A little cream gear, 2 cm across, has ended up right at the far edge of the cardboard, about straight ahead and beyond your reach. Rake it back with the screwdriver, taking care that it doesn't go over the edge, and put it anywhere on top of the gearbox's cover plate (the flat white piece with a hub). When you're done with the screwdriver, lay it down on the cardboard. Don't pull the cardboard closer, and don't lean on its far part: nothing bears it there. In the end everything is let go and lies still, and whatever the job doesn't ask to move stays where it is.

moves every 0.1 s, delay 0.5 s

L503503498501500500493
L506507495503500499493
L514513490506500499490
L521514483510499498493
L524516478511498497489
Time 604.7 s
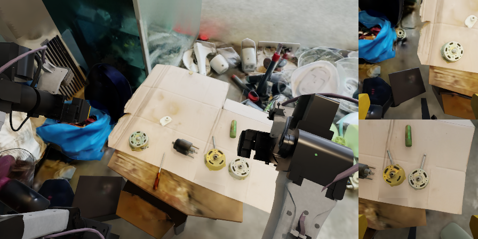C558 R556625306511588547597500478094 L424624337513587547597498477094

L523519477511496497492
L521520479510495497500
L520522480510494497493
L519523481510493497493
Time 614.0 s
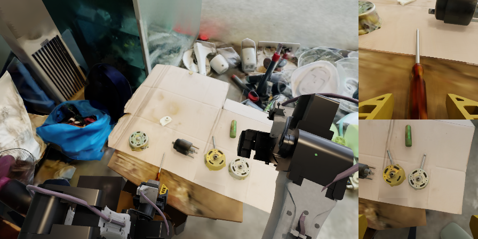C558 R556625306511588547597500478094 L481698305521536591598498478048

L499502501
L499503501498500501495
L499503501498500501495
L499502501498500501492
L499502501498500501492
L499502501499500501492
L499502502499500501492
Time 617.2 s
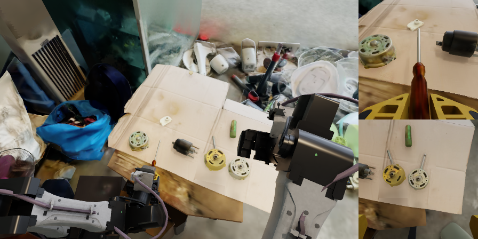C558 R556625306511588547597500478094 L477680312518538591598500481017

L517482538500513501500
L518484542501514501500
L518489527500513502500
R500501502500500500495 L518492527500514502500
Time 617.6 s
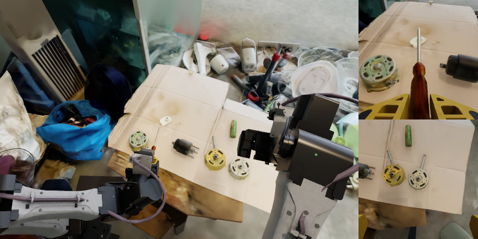C558 R556625306511588547597500478094 L477672324519538591598499480017

R499502504501499500495 L519490534501514499500
R499503505 L518489544501514498500
R498504505 L518489532501513499500
R497507509502499500495 L519489532501514499500
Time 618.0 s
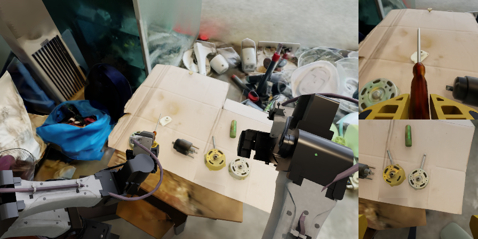C558 R556625306511588547597500478094 L477670336523538589597500475017

R495510514503498500495 L520487537502515498500
R493512515503497500500 L518486545503514497500
R493508510503498501500 L518486533503513497500
R492509515504498501495 L518486533503514498500
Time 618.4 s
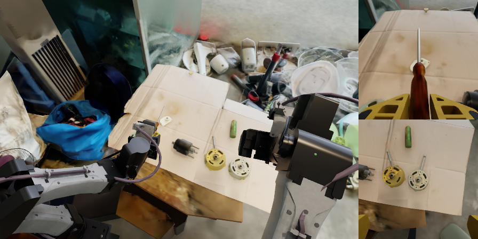C558 R556625307511587547597500478090 L478672347529540587595501469017

R491512521506497501495 L518485538503514497500
R488516525507496501495 L516484546504514497500
R489513517505497502500 L516484535504513497500
R487514519506496502493 L516484534504514497500
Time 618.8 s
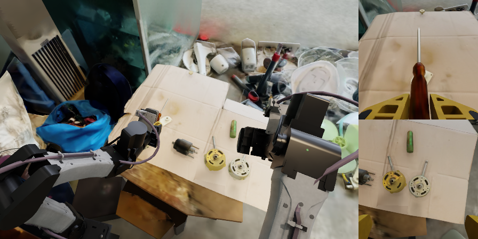C558 R556629312511586550598499480085 L479673359534541585592501462017

R487516526508495502494 L516483538504514497500
R484521530508494502500 L514484546504514497500
R486517521505495503500 L513486534504512498500
R486519523504495503495 L513486533503513498500
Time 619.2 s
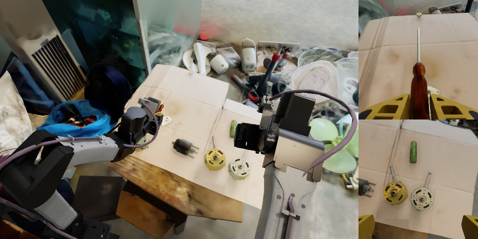C558 R554634320510583555599499483078 L480674370541542581589500455017

R486522528505495503495 L514486536503513498500
R484527533506493503500 L512485545504513498500
R486524523503495503500 L510485535504511498500
R486523523503495503495 L510485534504512498500
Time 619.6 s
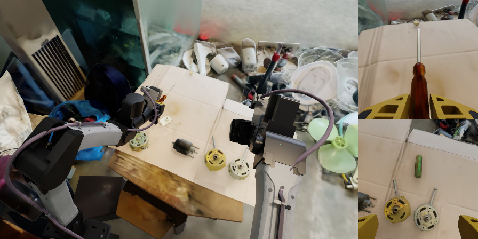C558 R552639329509577564599500487073 L482674383547540578586500448017

R485522527505494503495 L512485537504513498500
R484527532506493503495 L511484545505514497500
R485526522502494503500 L508485534505512497500
R485526522502494503492 L508486532504512497500
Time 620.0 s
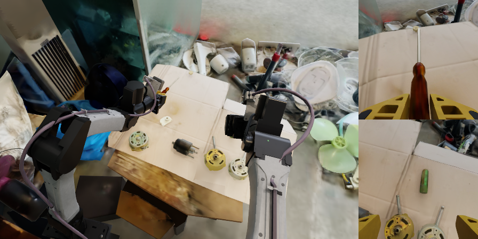C558 R550645338506571570600500492069 L483675394552542574582500442017

R485523528505494502493 L510486534504512498500
R483527533506493502500 L510485541505513498500
R484526521502494503500 L507485530505511498500
R485526520502493503495 L505487525505510497500
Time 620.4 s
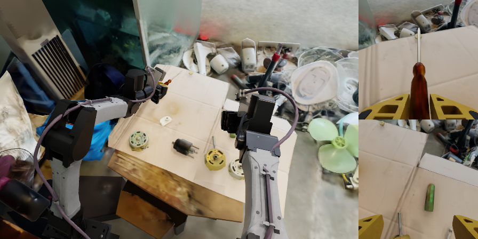C558 R548651348503566575600500496062 L485675406558541570577500436017

R485523526505493502495 L507488524505510497500
R482528533506492502500 L508489528505510497500
R483527521502493502500 L505491520504508498500
R484526521502493502500 L504493517504507498500
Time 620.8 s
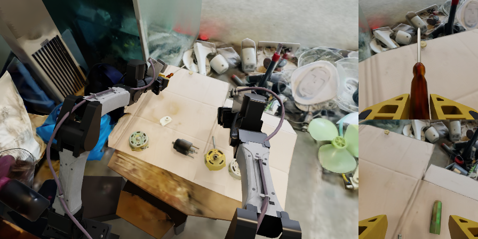C558 R546657358500560580600500501055 L486676417563542566572499431017

R484521527506493501500 L504493516504507498500
R483524531506492501500 L505493517504507497500
R483524529505492501500 L504499514504506497500
R485513528506493501500 L503501511504505497500
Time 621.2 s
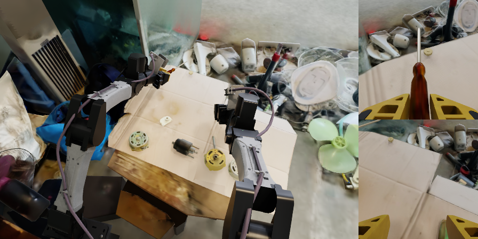C558 R544664368496554584600500505051 L488678425566541563569499428017

R486503527507493500500 L503501508503505498500
R488497519506494500500 L502494506503505498500
R489497516505495500500 L502493507504505498500
R490497514505495500500 L503492508505504497500
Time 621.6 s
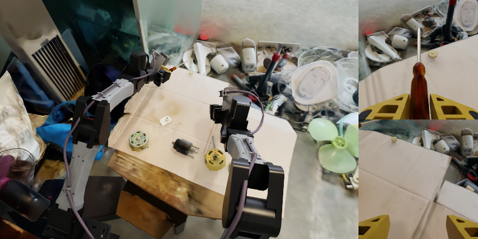C558 R541674375492550586600500509051 L489681429568541561567500426017

R490498515504495500500 L502495507504504497500
R490498512503495500500 L502497505503504498500
R490495510503496499500 L502494505503504498500
R490493509504496499500 L502492506504504497500
